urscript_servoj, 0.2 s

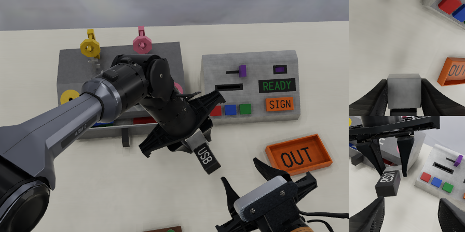R joints 60 88 -15 56 -55 -32, 248 -84 143, 88 33 -34, 41 -89 21, 54. L joints -37 117 -87 -23 53 -48, 339 -15 104, 3 -39 -92, 43 -82 37, 33. Camera -16 37 729, 55 -2 -84, -4 -100 0
servoj([1.0403, 1.5277, -0.2688, 0.9688, -0.9577, -0.5627]) # right
rq_move(115) # right
servoj([-0.6438, 2.0480, -1.5266, -0.3984, 0.9323, -0.8360]) # left
rq_move(172) # left

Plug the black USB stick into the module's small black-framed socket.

servoj([1.1411, 1.7379, -0.3595, 1.0182, -1.1036, -0.6135]) # right
rq_move(114) # right
servoj([-0.6369, 2.0528, -1.5367, -0.4093, 0.9409, -0.8401]) # left
rq_move(255) # left
